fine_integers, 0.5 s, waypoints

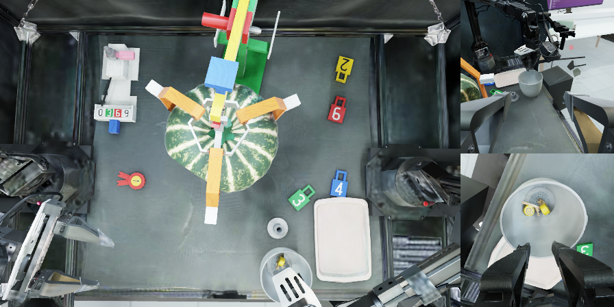R -233 -144 160, 0 0 -100, 86 51 0, 24. L -137 211 343, -34 -90 -27, -94 35 -1, 62. Camera 0 -2 853, 9 0 -100, 1 -100 0
-23276,-14432,15953,15504,27321,60,2445,-13744,21143,34287,10932,-15913,8415,6200

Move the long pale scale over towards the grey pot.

-23285,-14221,15551,15484,27285,-57,2440,-1375,23212,26140,16626,-12872,9189,6088
